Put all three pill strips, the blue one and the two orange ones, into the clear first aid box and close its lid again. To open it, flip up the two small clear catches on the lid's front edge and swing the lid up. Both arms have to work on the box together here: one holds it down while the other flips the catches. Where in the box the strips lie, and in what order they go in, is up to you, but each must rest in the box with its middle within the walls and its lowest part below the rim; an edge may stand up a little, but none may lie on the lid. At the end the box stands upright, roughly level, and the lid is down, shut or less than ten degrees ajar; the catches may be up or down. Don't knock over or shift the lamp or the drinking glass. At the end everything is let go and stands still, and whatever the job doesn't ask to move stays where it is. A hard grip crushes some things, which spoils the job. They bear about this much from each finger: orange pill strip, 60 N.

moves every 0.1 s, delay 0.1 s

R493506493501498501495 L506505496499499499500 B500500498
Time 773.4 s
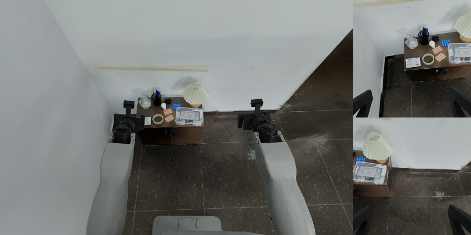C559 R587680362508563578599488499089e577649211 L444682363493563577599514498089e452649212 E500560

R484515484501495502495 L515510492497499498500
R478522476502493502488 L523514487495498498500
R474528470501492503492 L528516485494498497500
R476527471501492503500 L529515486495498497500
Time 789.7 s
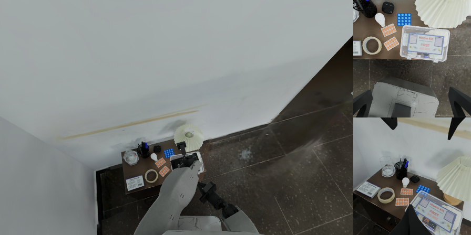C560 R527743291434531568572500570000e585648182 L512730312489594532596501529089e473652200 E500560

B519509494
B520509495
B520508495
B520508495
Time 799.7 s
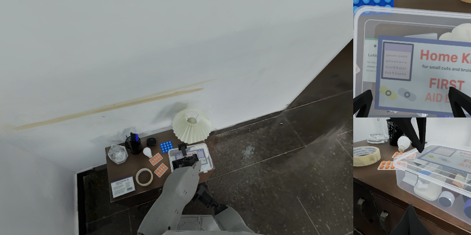C559 R511749296427515567568500574000e569650202 L509740319489594532596501528089e470650210 E500560

R494504503502499502500 L501503499
R494505501 L501503499
R495503501 L500504498
R498502501 L500505497
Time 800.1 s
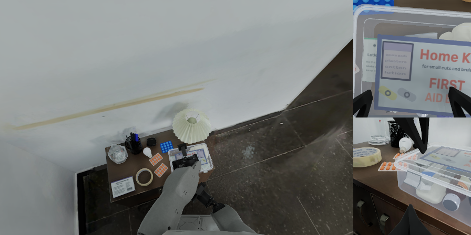C559 R510750297426513566567500574000e566651206 L509740319490594532596501528089e470650210 E500560

L501505497
L501505497
L500504499
L500504499
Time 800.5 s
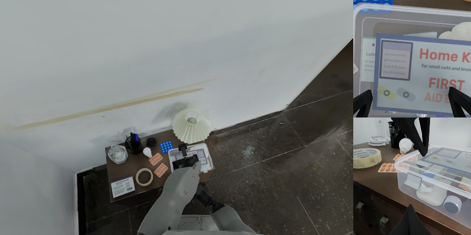C559 R509750297426512566567500574000e566651207 L509741319490594533596501528089e470650210 E500560

L500503499
L501504498
L501504498
L501503499
L500503498
L500503499
L500502500
L500502499
L500502499
L500502499
hold
L500502499
L500502499
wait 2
R494503507 L500502500
R488504514500499500500
R485501518
R485498519 L499502500
R489498512
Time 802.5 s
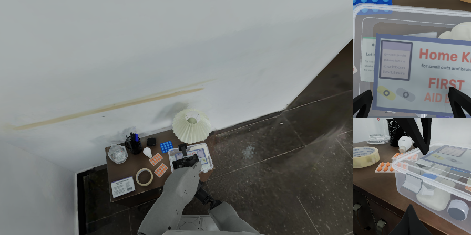C559 R506751301426513566566500575000e563651212 L509741319490594533596501528089e470650210 E500560

R493501505
R498500502
R498498501
R499498499
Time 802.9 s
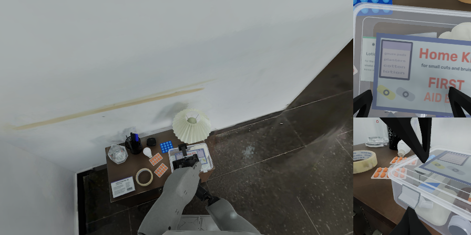C559 R504751303425513565566500575000e562650214 L509741319490594533596501528089e470650210 E500560

R501496498e511502492
R501495497e512502491
R503495498
R507496501
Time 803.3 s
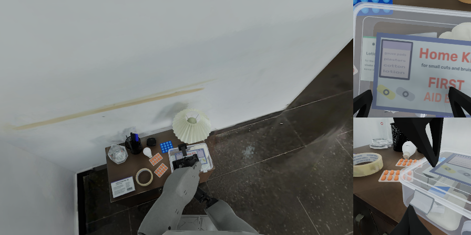C559 R502749301425513564565501576000e564651212 L509741319490594533596501528089e470650210 E500560

R506496500
R504496500
R503496501
R503497502
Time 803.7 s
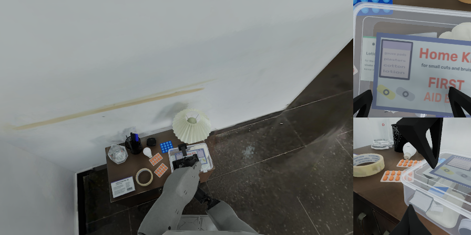C559 R503748300424513564565501576000e566651208 L509741319490594533596501528089e470650210 E500560

R503498503
R511500496
R520501490
R534501492500503501500
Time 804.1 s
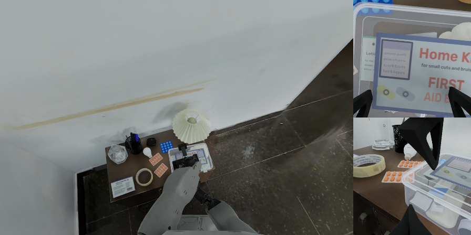C559 R503747299424512564565501576000e567651207 L509741319490594533596500528089e470650210 E500560

R543506493498504501500
R537507495497503501500
R534505501497503502500
R534503505497504503500
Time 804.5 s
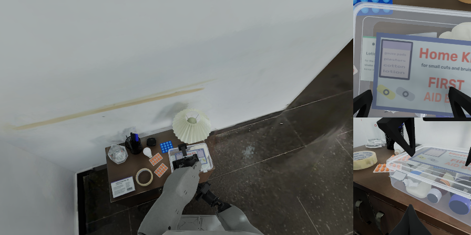C559 R518748297427512567568504573000e573650203 L509741319490594533596500528089e470650210 E500560

R538504507497505503500
R526504504498503501500
R525506503498502500500
R523504504498502501500
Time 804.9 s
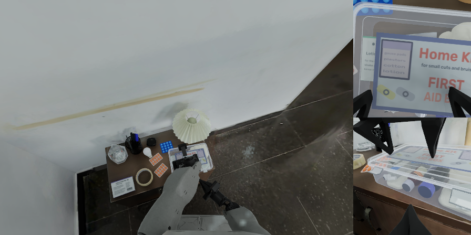C559 R528748299430511571572509569000e577650203 L509741319490594533596500528089e470650210 E500560

R523504505498503502500
R522504505498503501500
R518504505
R510503503
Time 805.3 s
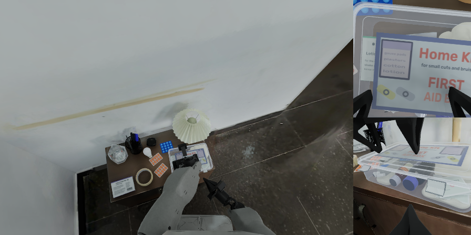C559 R535749300432511572573513567000e579650204 L509741319490594533596500528089e470650210 E500560

R508503504e495502502
R508502505e494502504
R507503506499502501500
R501504503
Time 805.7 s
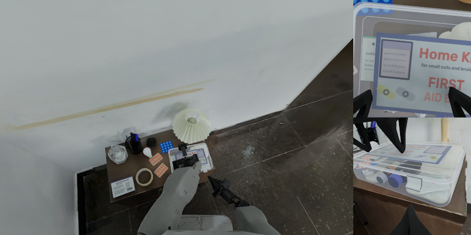C559 R541749303433512573574512566000e579650206 L509741319490594533596500528089e470650210 E500560

R502503505
R504502507
R503501505
R502502503
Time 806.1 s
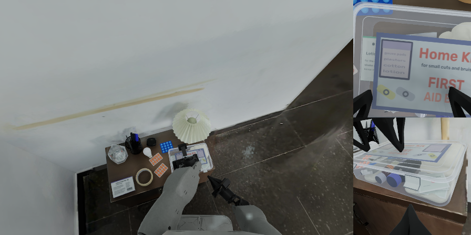C559 R541750304433512573574514566000e578650207 L509741319490594533596500528089e470650210 E500560

R501502500
R501502499
hold
hold
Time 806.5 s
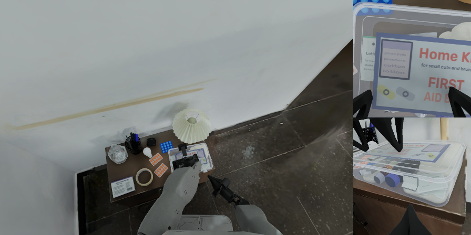C559 R542750304433512573574514566000e578650208 L509741319490594533596500528089e470650210 E500560

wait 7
R495503506500501499500
R491504512500502499500
R487503515
R485501516
R489500512
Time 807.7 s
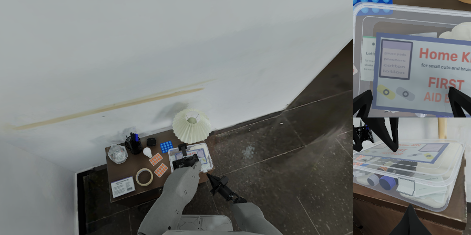C559 R540751308434513574576513564000e576650211 L509741319490594533596500528089e470650210 E500560

R493501507
R497500502
R498499500
R500499498
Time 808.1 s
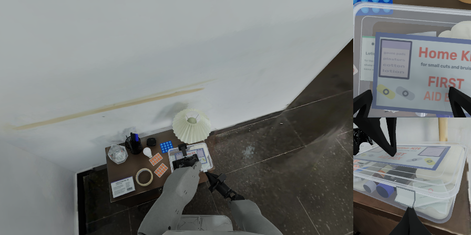C559 R538751310435513575576513564000e575651213 L509741319490594533596501528089e470650210 E500560

R501496498e497502490
R500495497e497502489
R501496497
R498496497
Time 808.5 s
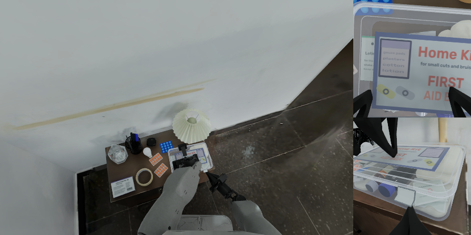C559 R539749309434513574575513564000e575651210 L509741319490594533596500528089e470650210 E500560

R499496498
R499495499
R499496499
R500498500
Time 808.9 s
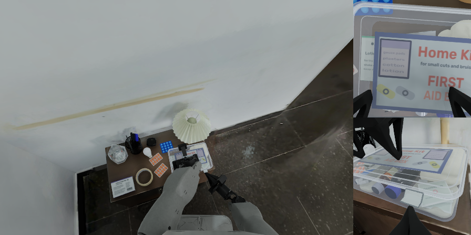C559 R538748308434513574575514564000e575650207 L509741319490594533596501528089e470650210 E500560

hold
R507501494
R512502487
R515502485500504499514 L501499501
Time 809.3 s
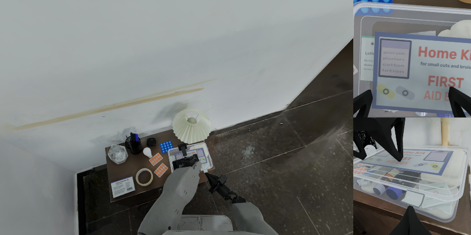C559 R538747307434512574575514564000e575650205 L509741319490594533596501528089e470650210 E500560

R513505481499507498508 L501496502
R506502486499512496515e488499468 L501491502
R499502490499508497507e487500478 L499492503e493502500
R493498495499511498506 L499490505
